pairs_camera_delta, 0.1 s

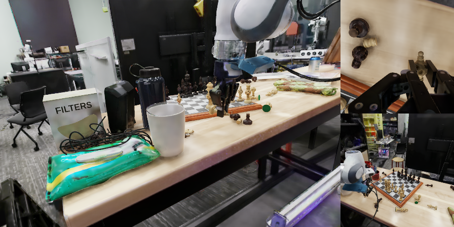R 167 -4 607, 2 92 39, -70 29 -65, 20. Camera 266, -8 -94 -32

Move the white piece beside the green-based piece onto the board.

position x=-12 y=+0 z=+14 rotation rx=+0.4 ry=+7.4 rz=+2.0 grip=-20
